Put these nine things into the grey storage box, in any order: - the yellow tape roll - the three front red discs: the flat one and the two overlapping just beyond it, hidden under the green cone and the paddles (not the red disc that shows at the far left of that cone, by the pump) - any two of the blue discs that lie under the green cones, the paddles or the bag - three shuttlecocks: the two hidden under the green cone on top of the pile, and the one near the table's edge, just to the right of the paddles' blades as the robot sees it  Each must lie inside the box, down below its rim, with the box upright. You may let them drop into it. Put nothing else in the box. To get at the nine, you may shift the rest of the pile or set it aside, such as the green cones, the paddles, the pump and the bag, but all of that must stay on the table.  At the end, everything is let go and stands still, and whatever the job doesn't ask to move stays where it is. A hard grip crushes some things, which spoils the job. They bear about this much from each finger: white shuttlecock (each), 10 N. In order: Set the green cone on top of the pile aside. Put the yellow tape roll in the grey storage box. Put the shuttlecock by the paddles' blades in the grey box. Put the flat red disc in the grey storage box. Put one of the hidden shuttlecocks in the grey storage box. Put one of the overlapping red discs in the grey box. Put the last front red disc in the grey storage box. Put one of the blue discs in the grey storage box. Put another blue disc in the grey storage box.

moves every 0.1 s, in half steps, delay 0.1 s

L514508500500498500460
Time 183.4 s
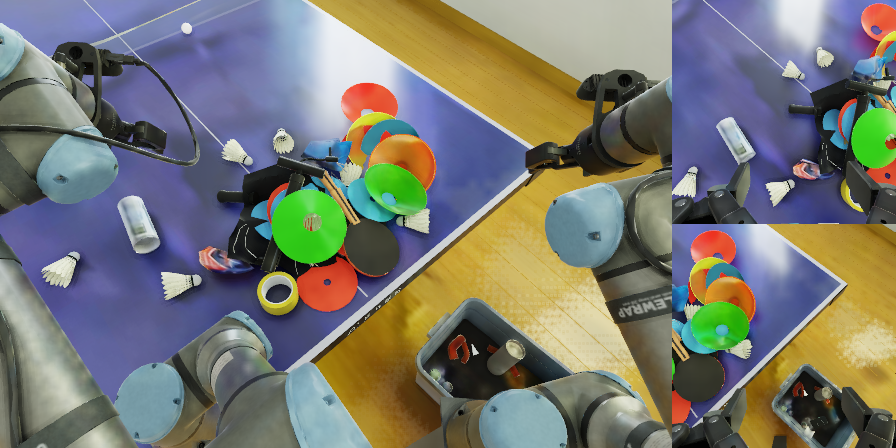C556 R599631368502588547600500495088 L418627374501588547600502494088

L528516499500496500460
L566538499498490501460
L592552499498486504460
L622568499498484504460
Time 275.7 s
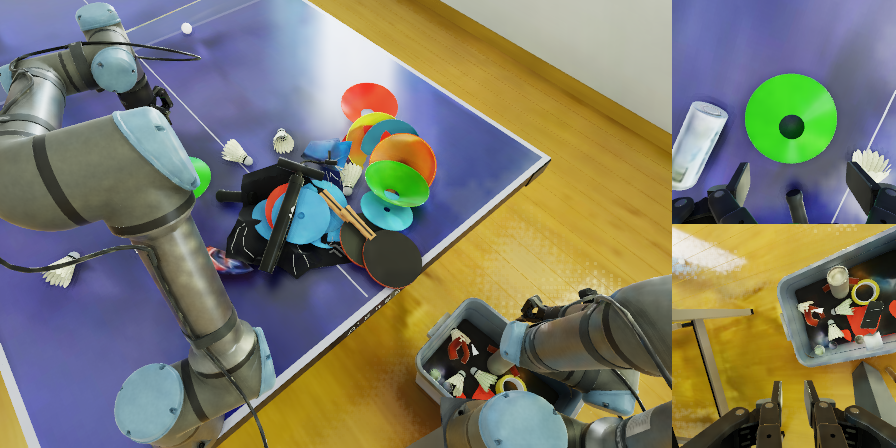C556 R615733341480593531547537420024 L386686441500600499548501588088

R405396590507478503500
R405396593507478503500
R404396591507478503500
R402398592508478505500
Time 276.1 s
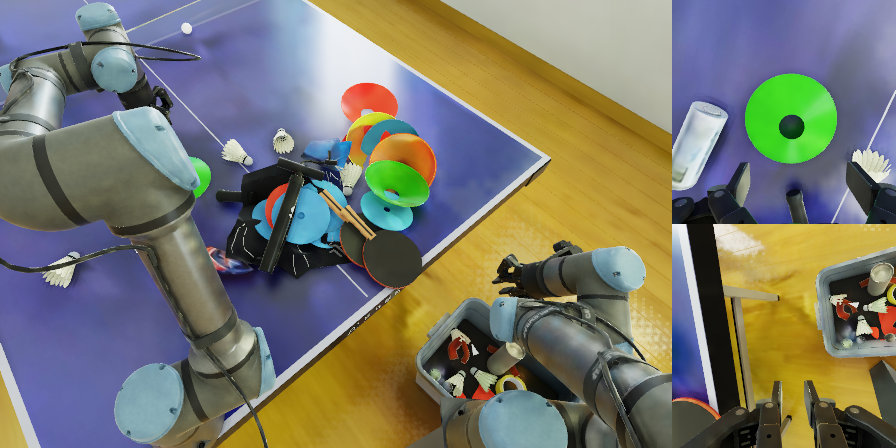C556 R597714358474591532556541428024 L386686441500600499548501588088

R396416598513478513500
R388432603520478521500
R380468610530478533500
R377490613537478540500
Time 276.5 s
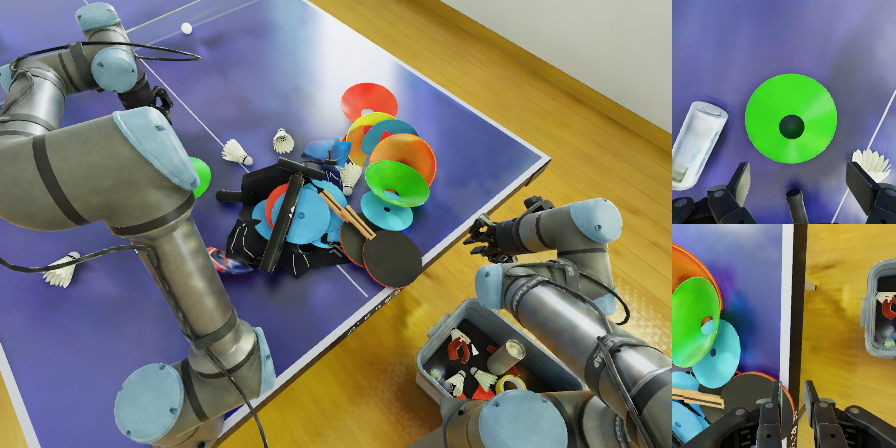C556 R577701377459583538560556443024 L386686441500600499548501588088

R390524602539480547500
R401540591538484545500
R435572558528490534500
R460592534521496527500
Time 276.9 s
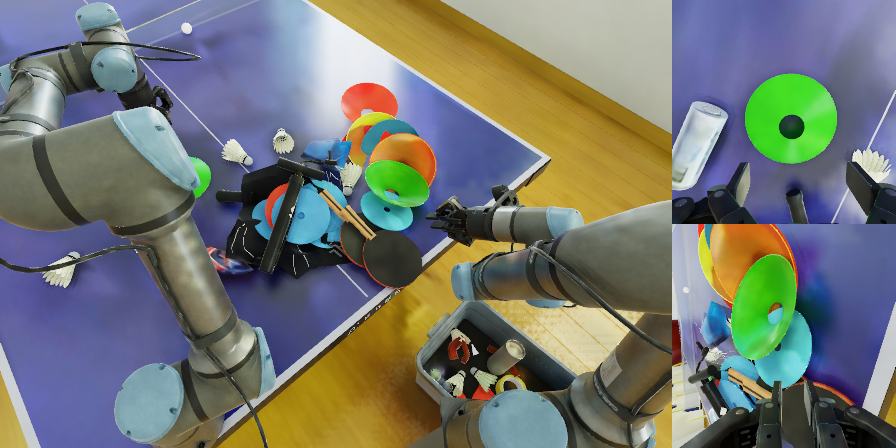C556 R559710394434555550545583467024 L386686441500600499548501588088

R484582512512498516500
R493562507507500512500
R498528501
R500514500
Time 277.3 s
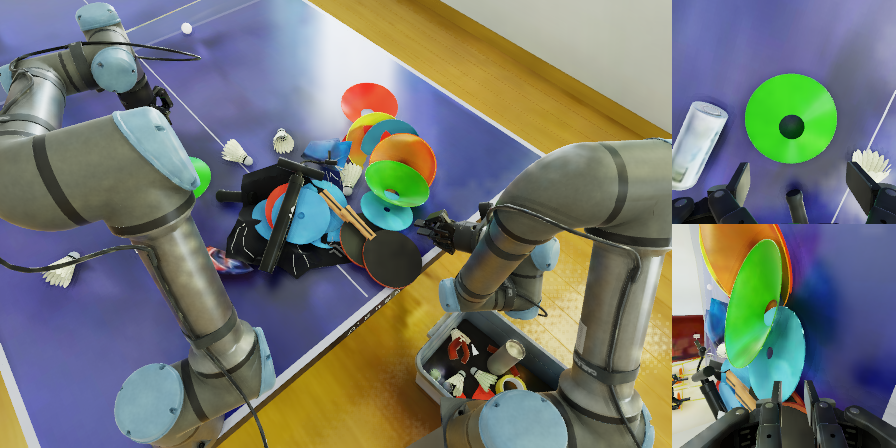C556 R557720395430549552539587471024 L386686441500600499548501588088

hold
hold
R490508504
R482518504
R472522508
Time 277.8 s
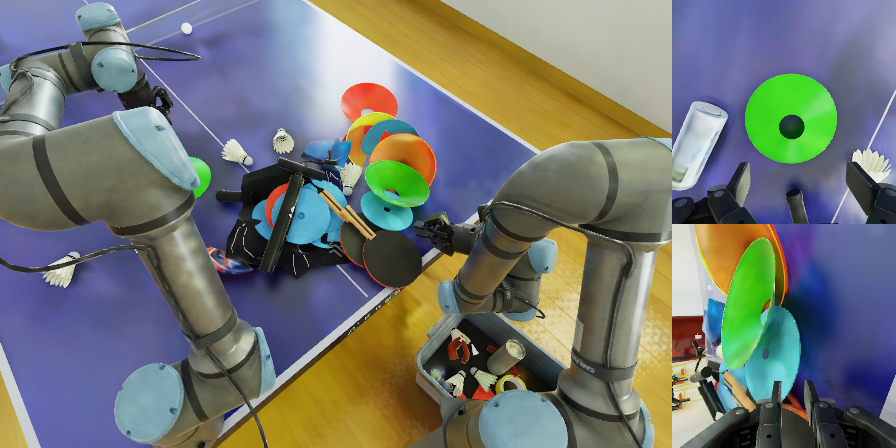C556 R556721396430549552539587471024 L386686441500600499548501588088

R469520510
R467512516
R470506519
R476502518
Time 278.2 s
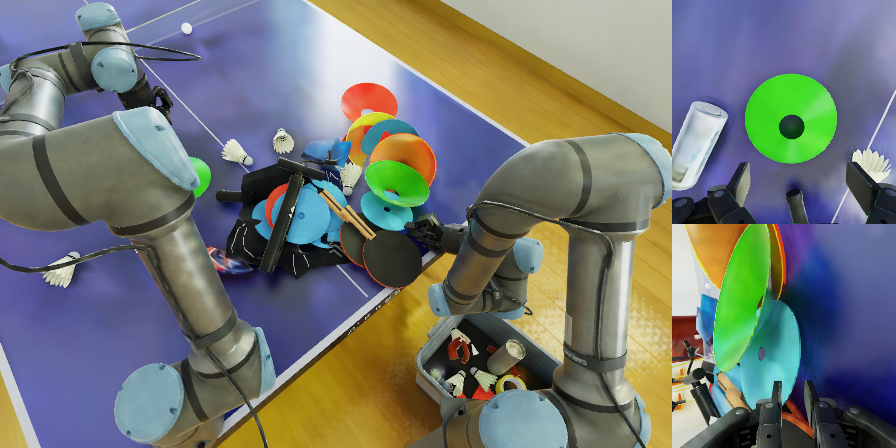C556 R550724398430549552539587471024 L386686441500600499548501588088

R479502516
R488502510500500500476
R494500506500500500476
R498502501500500500478
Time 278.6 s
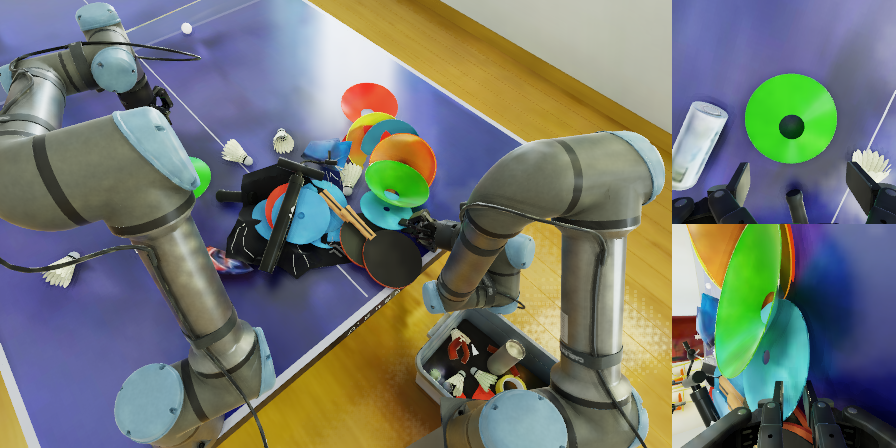C556 R548724400430548553539588471013 L386686441500600499548501588088

R500502500500500500487
R500502500500500500489
R500500500500500500490
R498500501500500500490
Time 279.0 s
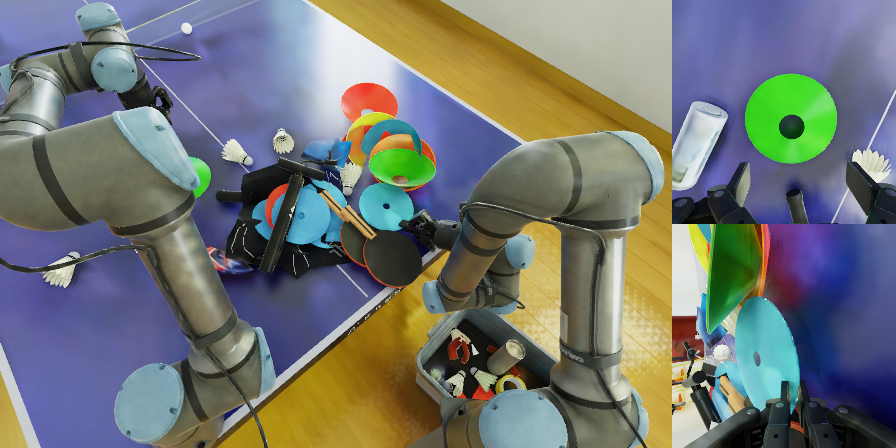C556 R548724400430548553539588471010 L386686441500600499548501588088

R498500501
R500502500
hold
hold
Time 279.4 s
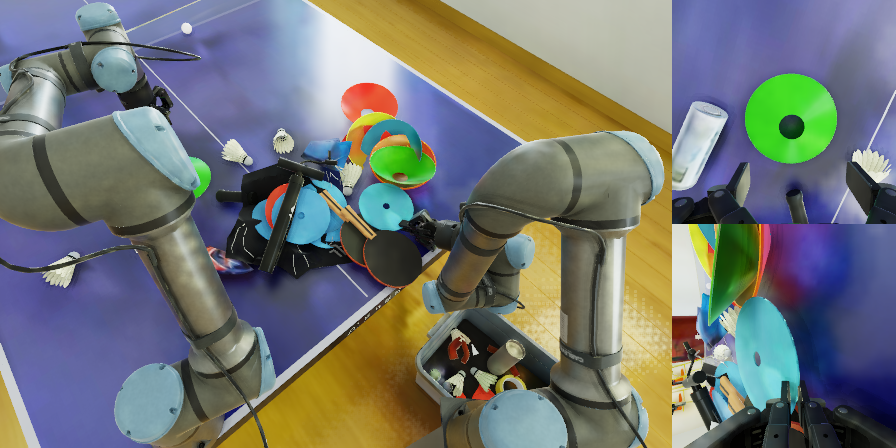C556 R548724400430548553539588471010 L386686441500600499548501588088

hold
hold
hold
hold
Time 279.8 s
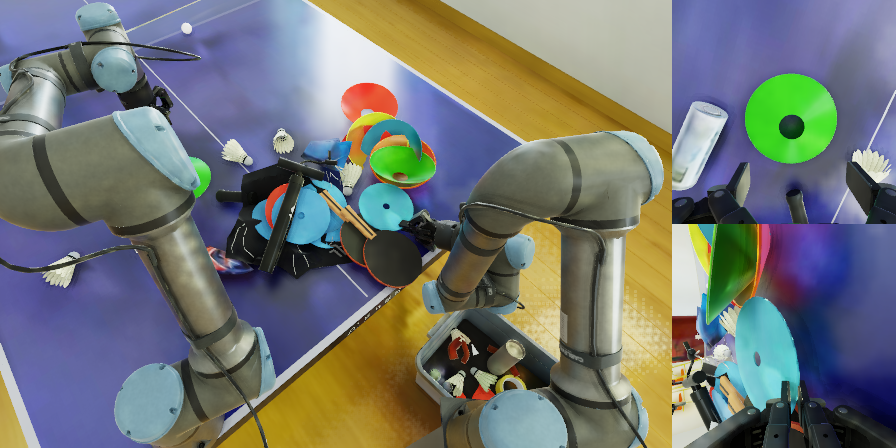C556 R548724400430548553539588471010 L386686441500600499548501588088

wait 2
R503484498
R507466493
R521432484
R530414476
R550406464500500500493
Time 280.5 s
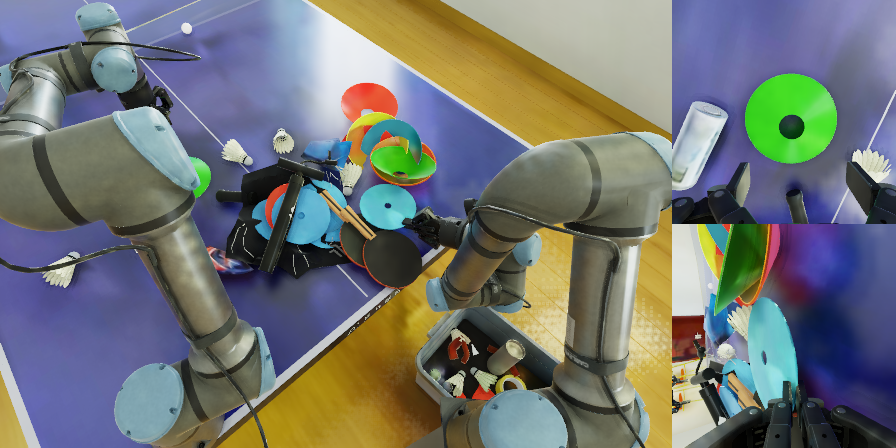C556 R551715398430549552539587471005 L386686441500600499548501588088

R563412453500500500495
R559436458
R544456468
R521482484
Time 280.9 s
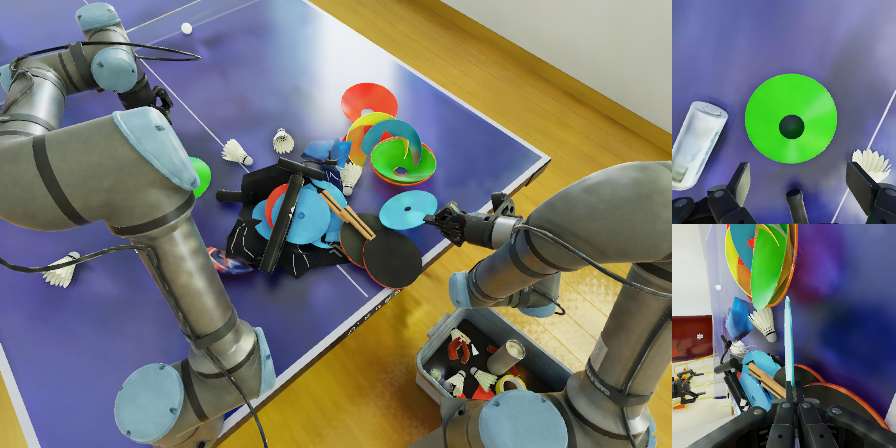C556 R560703391430549552539587470001 L386686441500600499548501588088

R509490492
hold
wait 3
R514498489
R528496477498500497499
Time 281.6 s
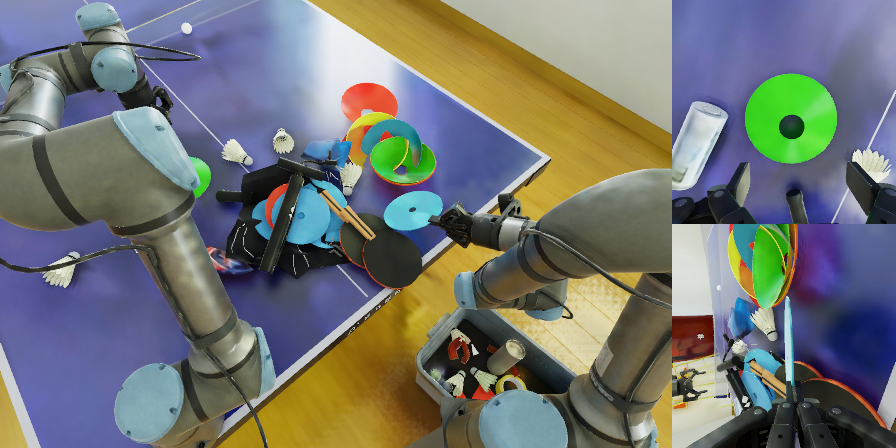C556 R562702389430549552539587471001 L386686441500600499548501588088

R567492449496500493499
R595488429494502490499
R621488407493502488499
R627488401490502488499
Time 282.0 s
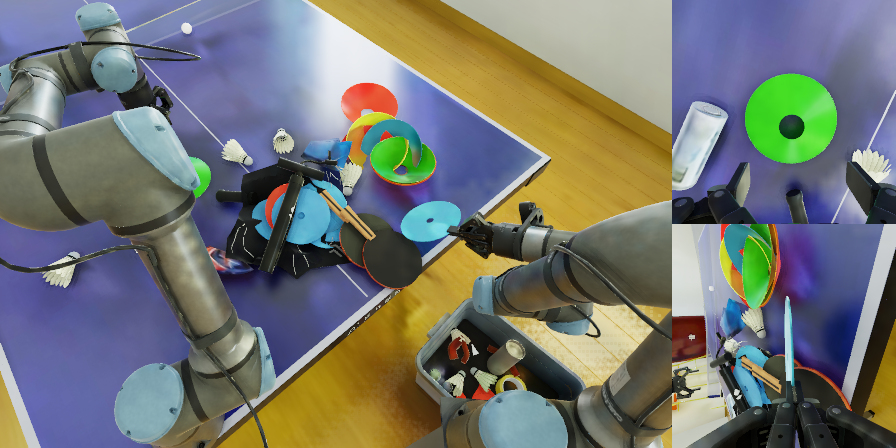C556 R577701377433555551543584467001 L386686441500600499548501588088

R632500398489502486499
R630512399489504486499
R626540404488504481499
R621556407486504481499
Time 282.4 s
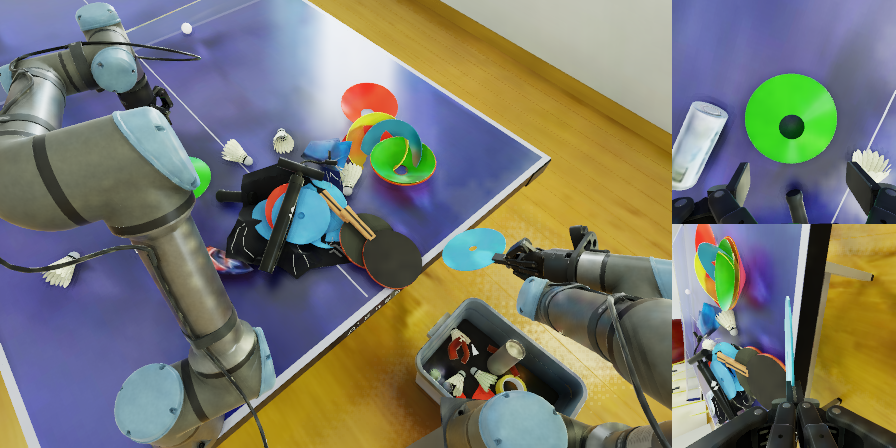C556 R604705357441566546551575458001 L386686441500600499548501588088

R614584414483504477499
R607598419482504478499
R597614425482504478499
R594618424482504478499
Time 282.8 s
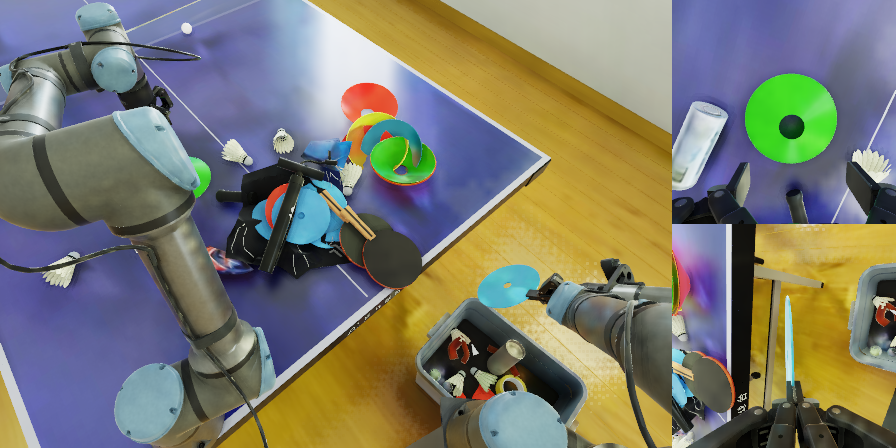C556 R623723342452579539560562449001 L386686441500600499548501588088

R594618427482504478500
R592620425481504477500
R592618425481504477500
R592620425481504477500
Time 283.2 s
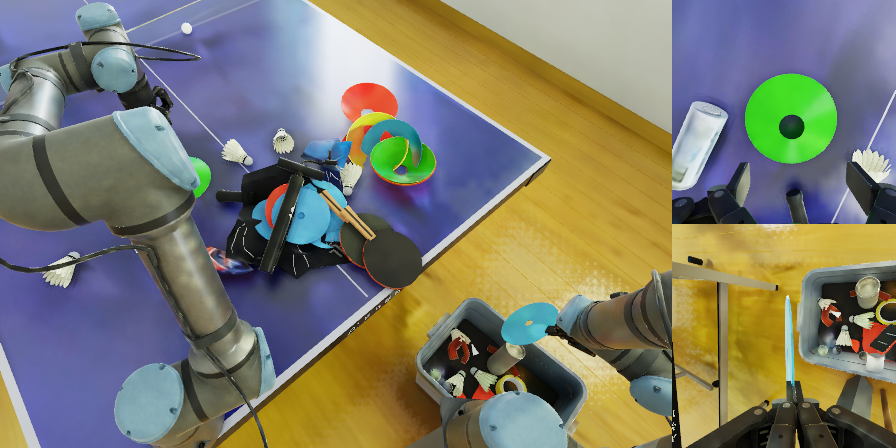C556 R640745328466589530567546441001 L386686441500600499548501588088

R588612430483504480500
R583606436484504482500
R560576453489504486500
R541552467491502489500
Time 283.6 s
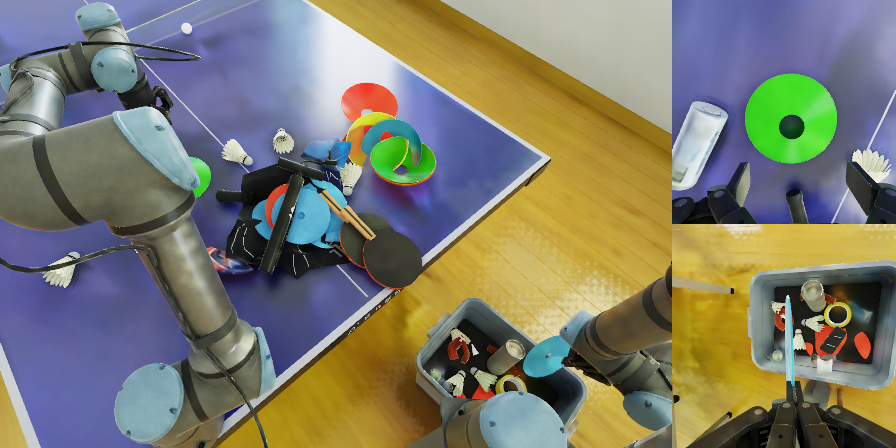C556 R653762317476595522569533436001 L386686441500600499548501588088

R518522487497500495536
R508510495499500498536
R502500499500500500533
R503500501500500500521
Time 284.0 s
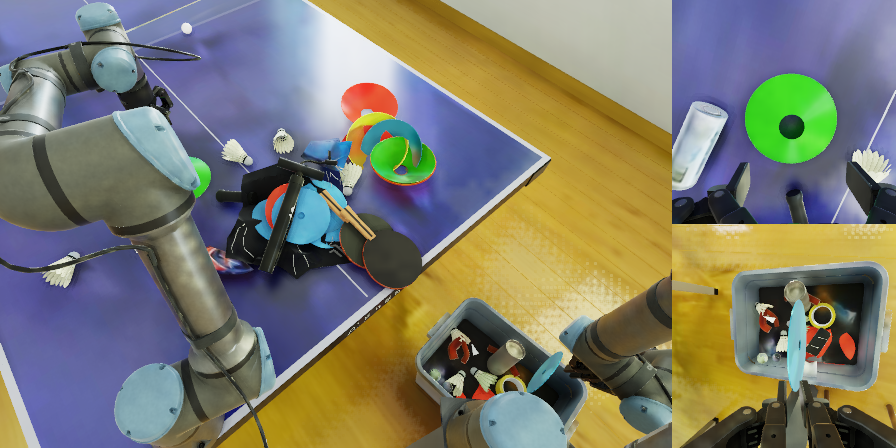C556 R655764316477595521570531435032 L386686441500600499548501588088

R503500501500500500509
hold
hold
hold
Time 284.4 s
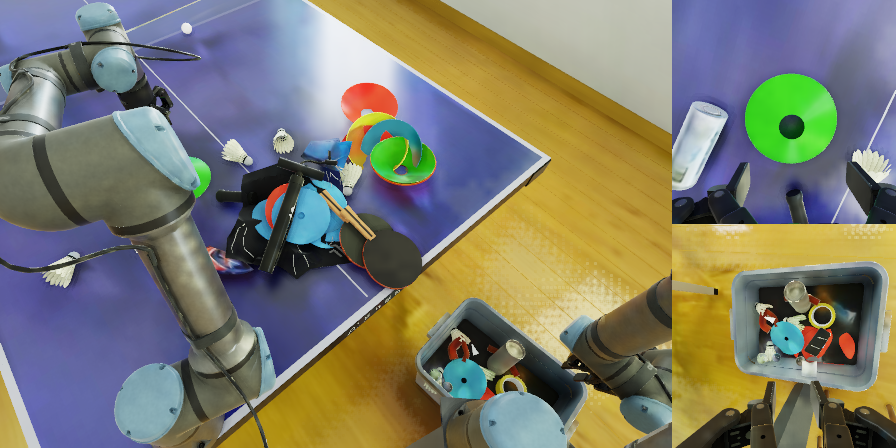C556 R655764316477595521570531436036 L386686441500600499548501588088

hold
hold
hold
hold
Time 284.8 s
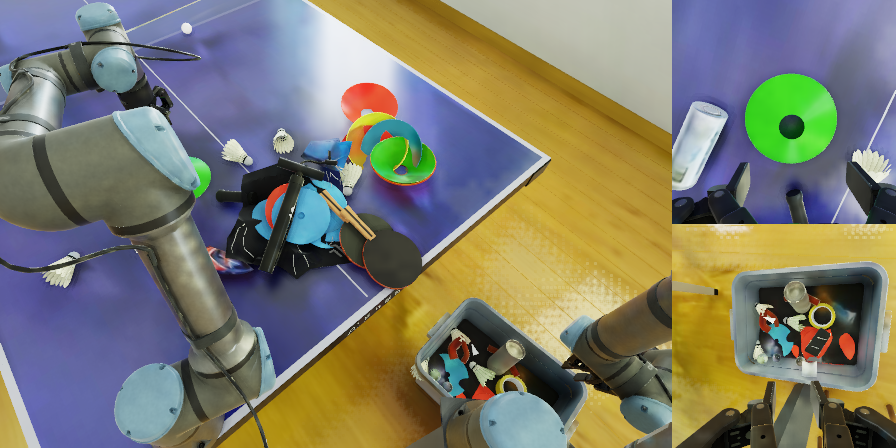C556 R655764316477595521570531435036 L386686441500600499548501588088

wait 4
R488488507
R476478515
R445448537502502503500
R424426552
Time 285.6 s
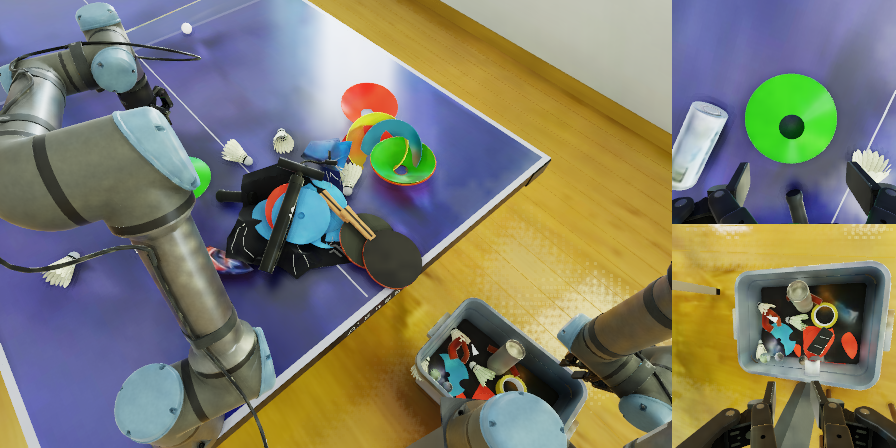C556 R651761319477595521569531435036 L386686441500600499548501588088

R403404568505502504500
R398400571506502501500
R395398570507502503500
R395398570506502501500
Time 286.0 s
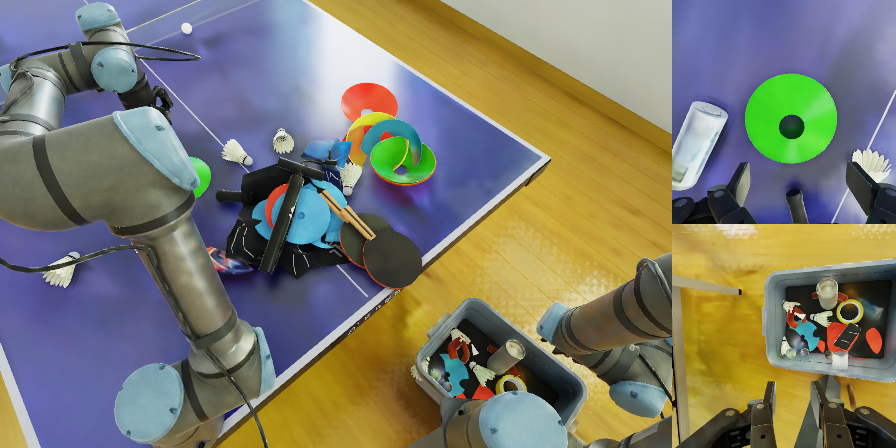C556 R633743332475594525568535435036 L386686441500600499548501588088

R395398570505502504500
R394398571
R394398571505502504500
R395398573506502501500
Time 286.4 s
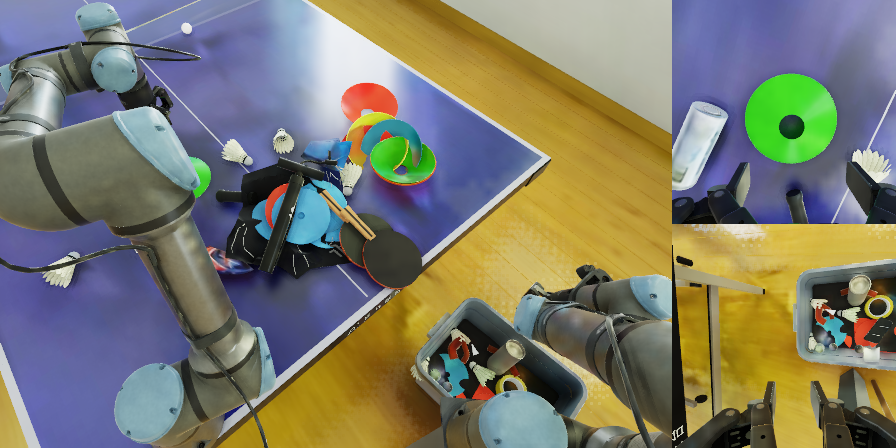C556 R613724344474593527566538435036 L386686441500600499548501588088

R394400571507502503500
R391400571507502503500
R383410566509502506500
R374418563511502507500
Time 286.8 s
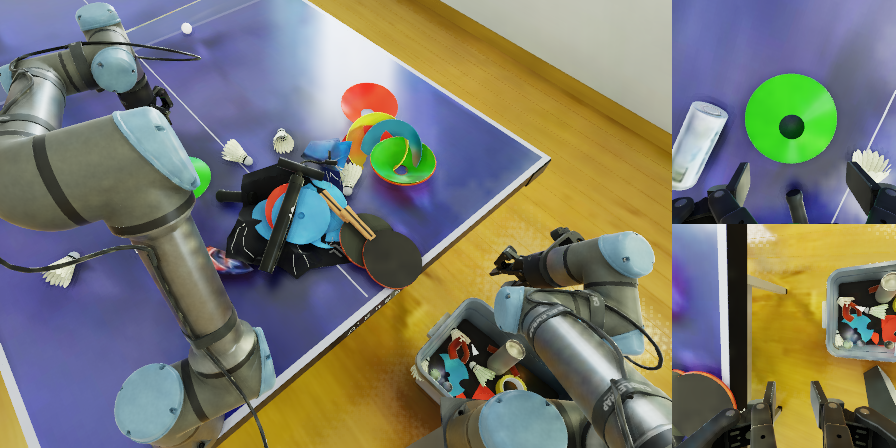C556 R593706357472591532564542436036 L386686441500600499548501588088

R361434554514502510500
R354442549517502513500
R347462535520502516500
R343474528521502515500
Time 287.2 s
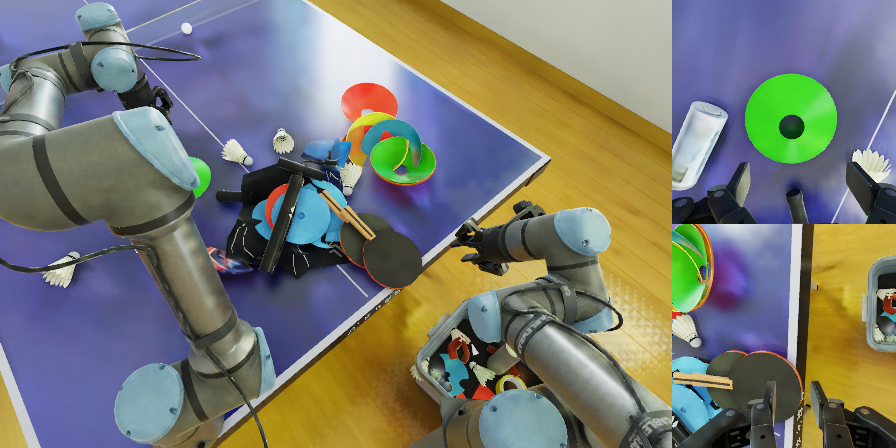C556 R567695367466585541560553440036 L386686441500600499548501588088

R340492516523502518500
R338502512523502518500
R338512505524502520500
R338512505526502519500
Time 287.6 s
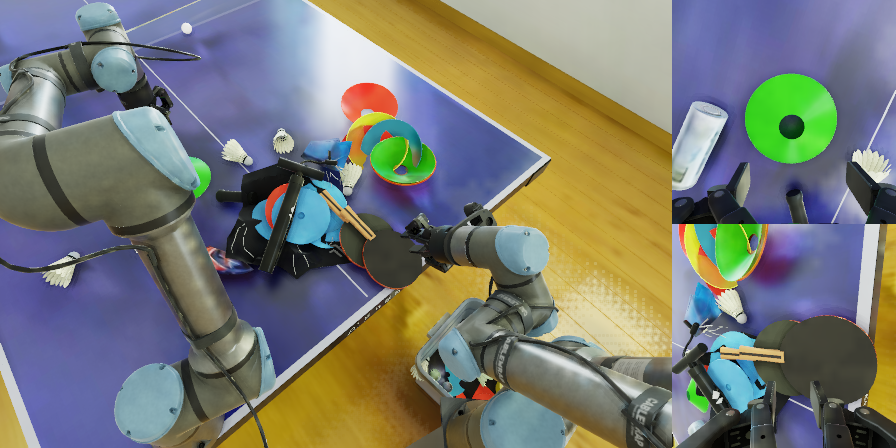C556 R537695370457573553552568448036 L386686441500600499548501588088

R338516502527502521500
R338516502525502522500
R351524506523502518500
R362532513520502516500
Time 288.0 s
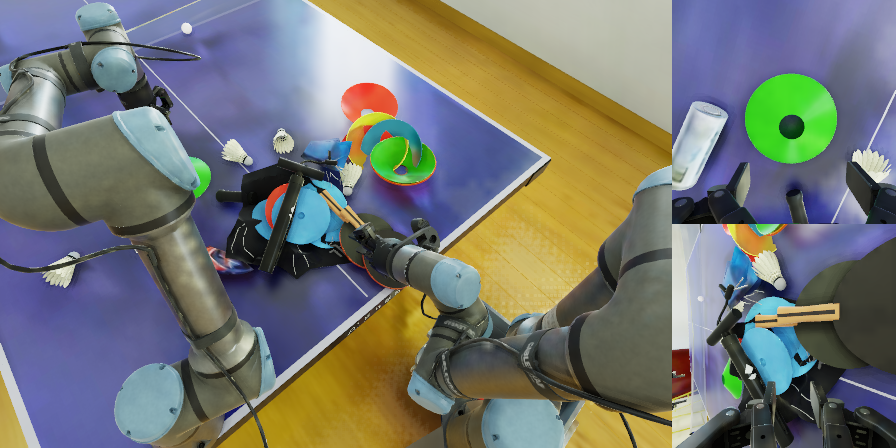C556 R508698370449557565541582460036 L386686441500600499548501588088

R400554525513502509500
R427572534506502506500
R462568533
R475552525
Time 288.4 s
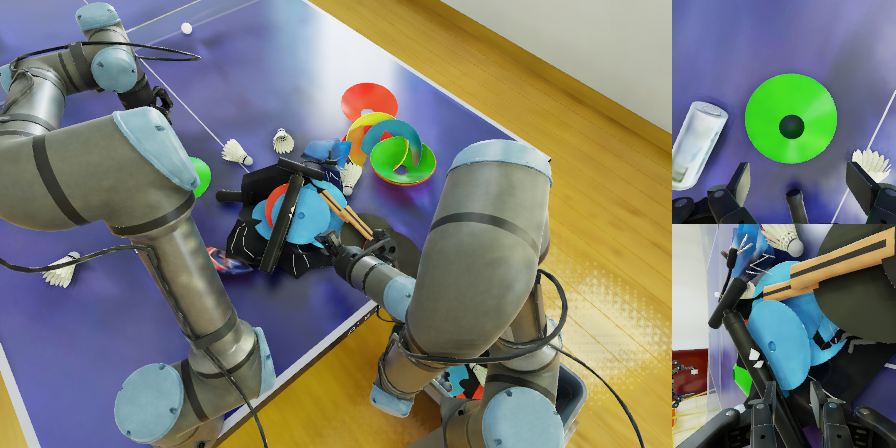C556 R492710376448550569537586465036 L386686441500600499548501588088

R491524513
R496510505
hold
hold
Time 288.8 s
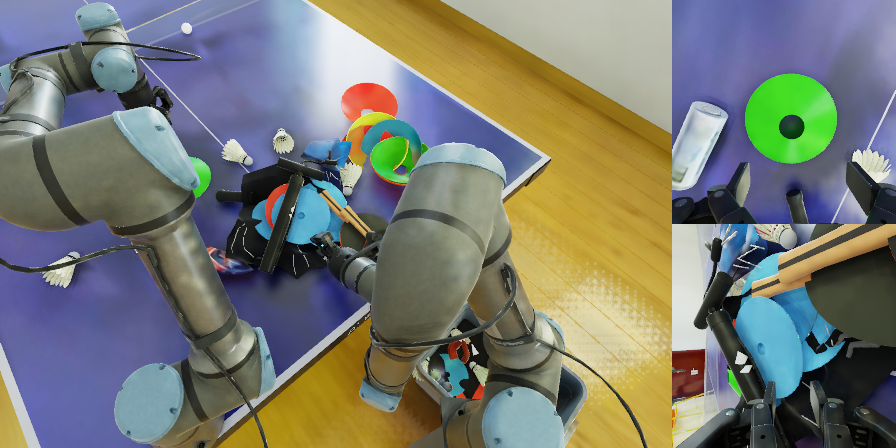C556 R492712377448550569537586465036 L386686441500600499548501588088

R492506510502498499500
R487512520
R480520529
R480522532
R479522530
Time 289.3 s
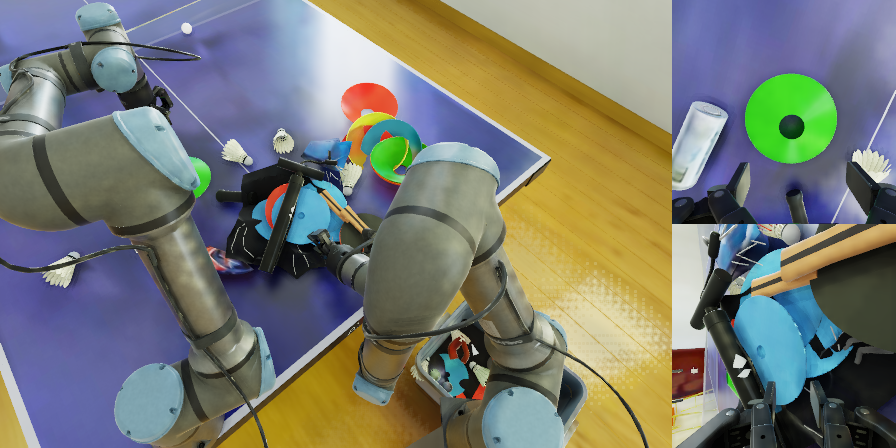C556 R488715382447550569537586466036 L386686441500600499548501588088

R481520526
R484516520
R486516518
R491510513502500499464
